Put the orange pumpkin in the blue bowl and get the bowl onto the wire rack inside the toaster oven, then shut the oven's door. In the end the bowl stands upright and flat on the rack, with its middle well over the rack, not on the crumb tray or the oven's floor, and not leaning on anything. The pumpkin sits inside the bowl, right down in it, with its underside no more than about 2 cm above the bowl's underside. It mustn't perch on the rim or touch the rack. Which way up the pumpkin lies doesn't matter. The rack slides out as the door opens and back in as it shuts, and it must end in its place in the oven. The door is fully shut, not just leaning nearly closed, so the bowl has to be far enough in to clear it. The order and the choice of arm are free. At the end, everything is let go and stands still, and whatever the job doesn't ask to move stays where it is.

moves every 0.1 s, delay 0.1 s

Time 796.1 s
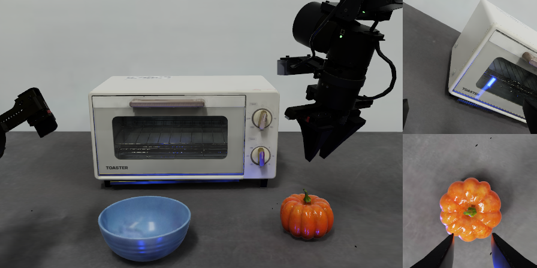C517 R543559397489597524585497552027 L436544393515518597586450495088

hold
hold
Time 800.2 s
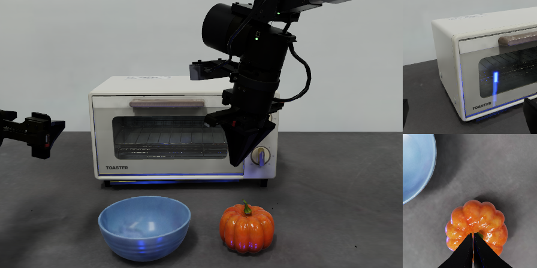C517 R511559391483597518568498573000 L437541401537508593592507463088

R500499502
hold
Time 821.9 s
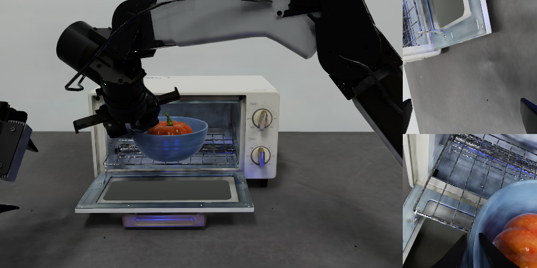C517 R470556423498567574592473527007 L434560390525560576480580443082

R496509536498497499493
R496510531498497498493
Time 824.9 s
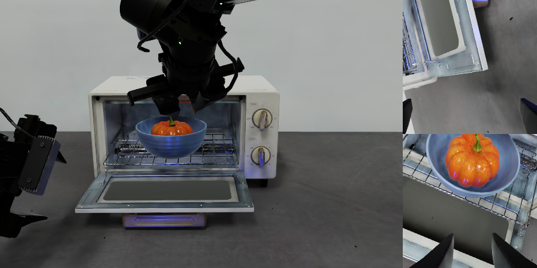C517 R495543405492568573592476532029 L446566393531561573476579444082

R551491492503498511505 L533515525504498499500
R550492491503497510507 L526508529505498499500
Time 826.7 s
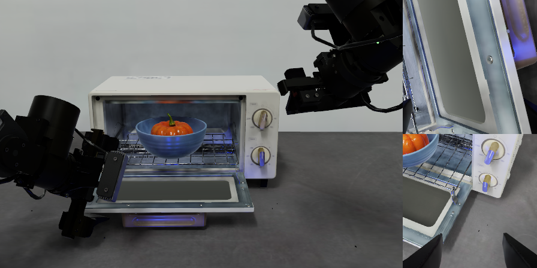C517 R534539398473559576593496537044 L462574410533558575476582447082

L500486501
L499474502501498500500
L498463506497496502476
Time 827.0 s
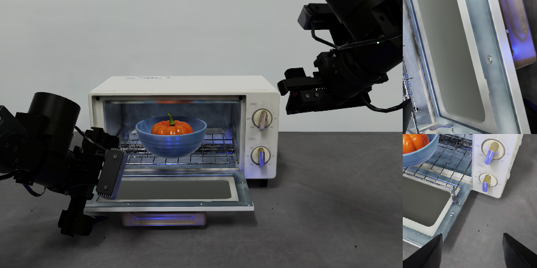C517 R534539398473559576593496537044 L462572410533559574476581447083

L497459509493494503476
L497456515491493504465
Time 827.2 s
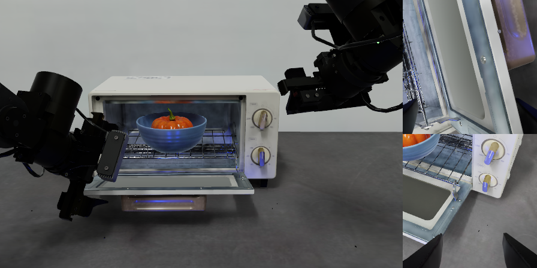C517 R534539398473559576593496537044 L461566410530562572475578443067

L497458519490493504477
L497468520488493504480
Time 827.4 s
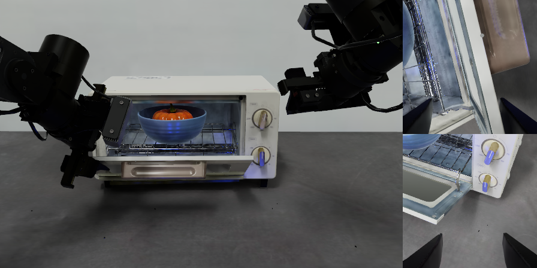C517 R534539398473559576593496537044 L461556415525566571476575439046

L496477519488493504490
L496483519489494503492
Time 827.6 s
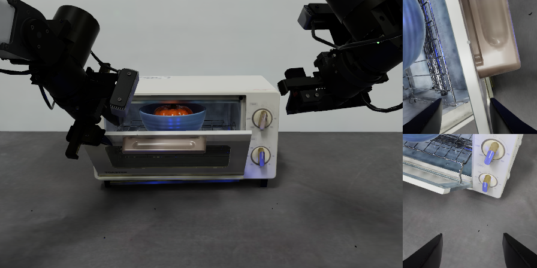C517 R534539398473559576593496537044 L461550419521572566477570432034

L497485520491494503500
L497489518491495503500
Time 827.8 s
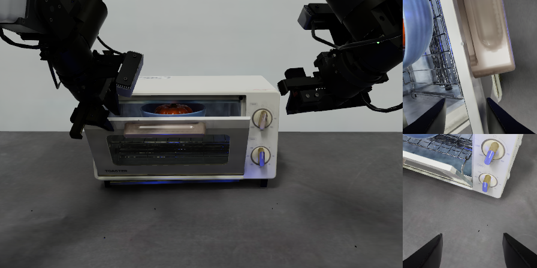C517 R534539398473559576593496537044 L461546424518576563478565428029

L497491516492496502500
L497493510494498502500
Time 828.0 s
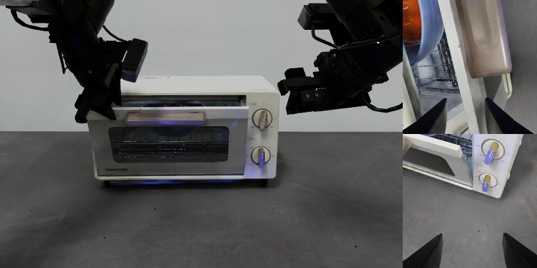C517 R534539398473559576593496537044 L461542428515578560479562425028

L498493506495499501500
L499491501496500501500
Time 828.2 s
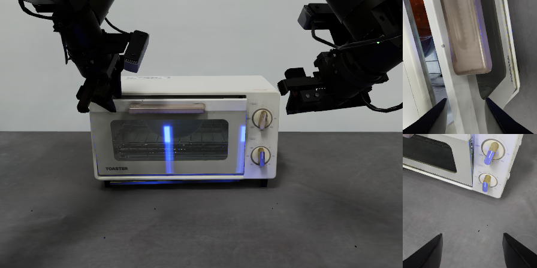C517 R534539398473559576593496537044 L460540431514579559480561423028

L499490499497500501500
L498483493
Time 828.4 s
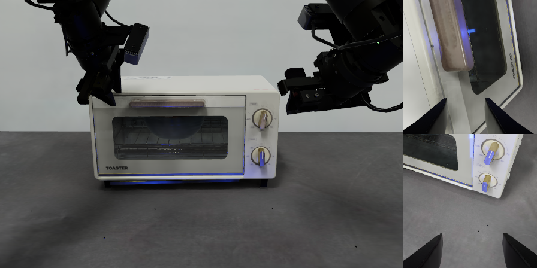C517 R534539398473559576593496537044 L460537432514580558480560423028

L496478487
L486480473
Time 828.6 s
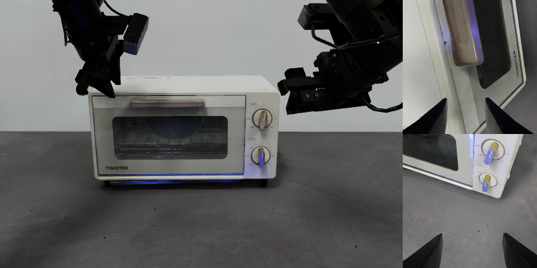C517 R534539398473559576593496537044 L460533431514580559480560423028

L476485461
L475492462497501501500
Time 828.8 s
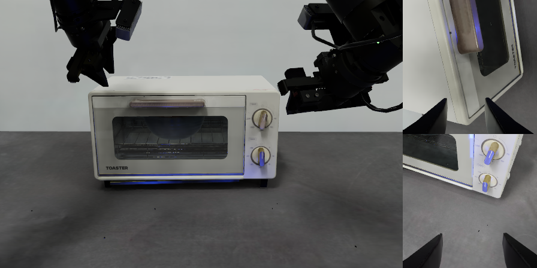C517 R534539398473559576593496537044 L457528426513579559480561423028

L480497468496501500500
L490502481496501500500
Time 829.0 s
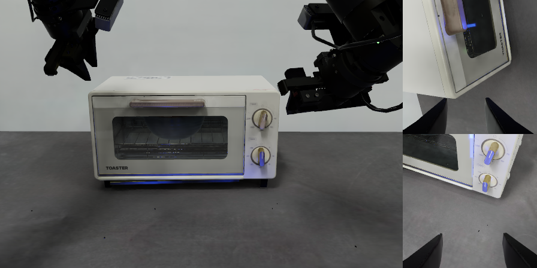C517 R534539398473559576593496537044 L452525420513579559480561423028

L497504490497501500500
L500506496
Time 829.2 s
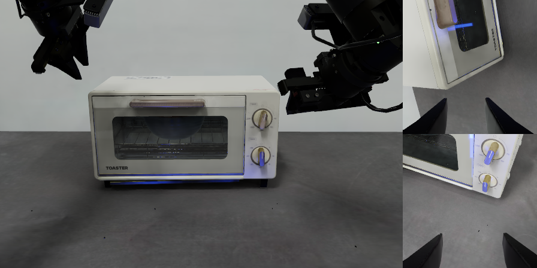C517 R534539398473559576593496537044 L450524417514580559480560423028

L500505496
L501504497
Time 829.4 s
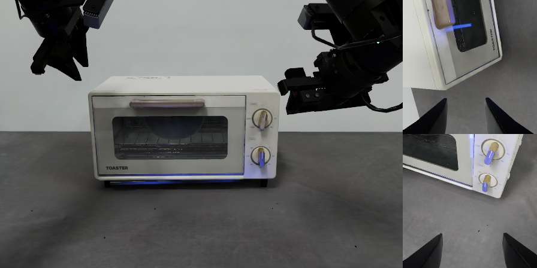C517 R534539398473559576593496537044 L450525417514580558480560422028

L501504497
L501504497
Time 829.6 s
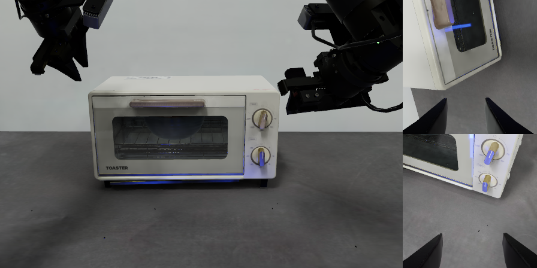C517 R534539398473559576593496537044 L450525417514580558480560422028

L500503498
hold
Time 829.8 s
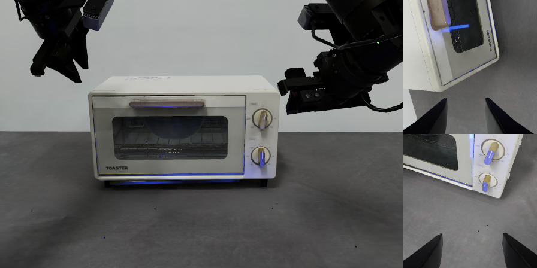C517 R534539398473559576593496537044 L450525416514581557480559422028

hold
hold
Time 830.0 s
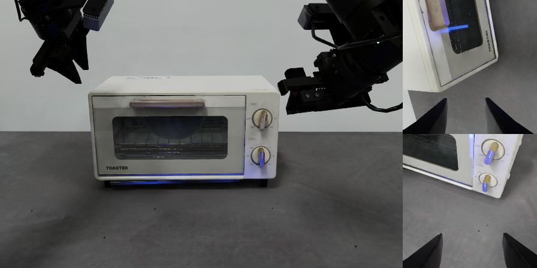C517 R534539398473559576593496537044 L450526416514581557480559421028

hold
hold
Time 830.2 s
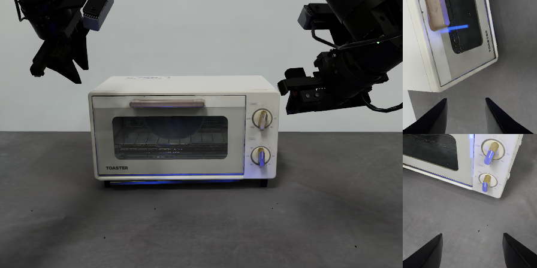C517 R534539398473559576593496537044 L450526416514581557480559421028

hold
hold
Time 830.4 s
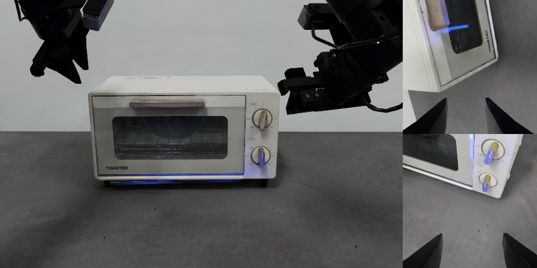C517 R534539398473559576593496537044 L450526416514581557480559421028

hold
hold
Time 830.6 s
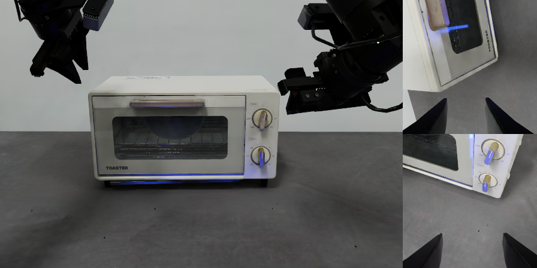C517 R534539398473559576593496537044 L450526416514581557480559421028

hold
hold
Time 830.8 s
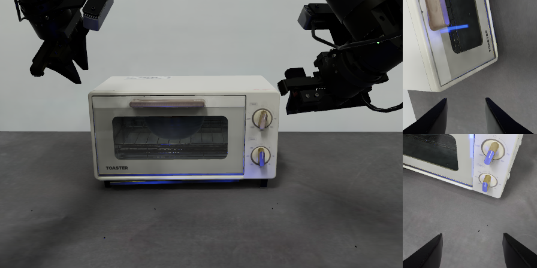C517 R534539398473559576593496537044 L450526416514581557480559421028

hold
hold
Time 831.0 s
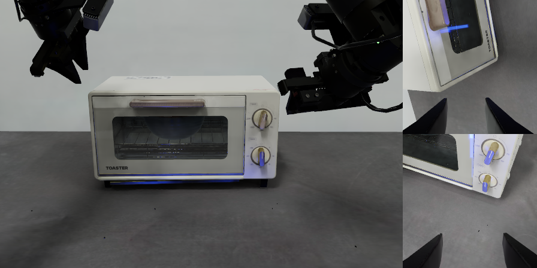C517 R534539398473559576593496537044 L450526416514581557480559421028

done
